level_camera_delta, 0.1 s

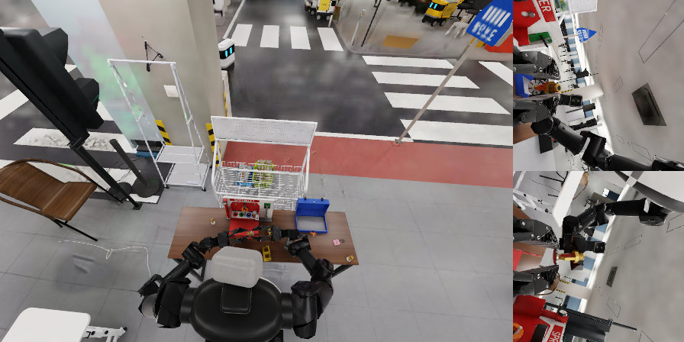R -7 1117 418, -97 -21 -9, -2 -34 94, 29. L -40 1075 402, 95 -26 17, 24 25 -94, 23. Camera 1357, 1 79 62, 100 -1 0

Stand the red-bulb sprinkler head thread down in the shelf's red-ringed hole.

R501498502500501500471 L500500500500500500506
